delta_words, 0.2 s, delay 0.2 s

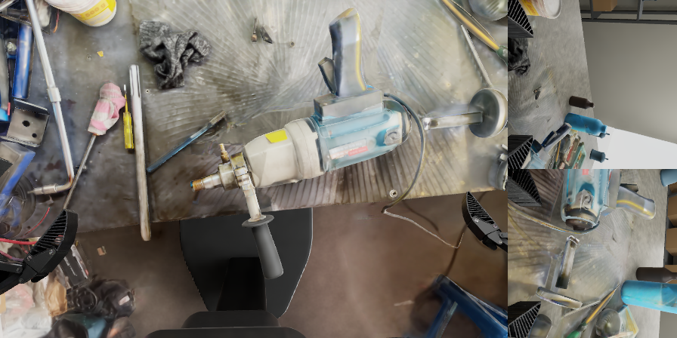R 389 592 -30, -34 59 73, 92 3 39, 105. L -260 437 -23, 57 23 79, 82 -17 -55, 105. Camera 716, -1 100 -3, 100 1 0

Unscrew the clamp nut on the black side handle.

L right 126 down 28 near 16 tipnear 21 cw 16 tipright 18
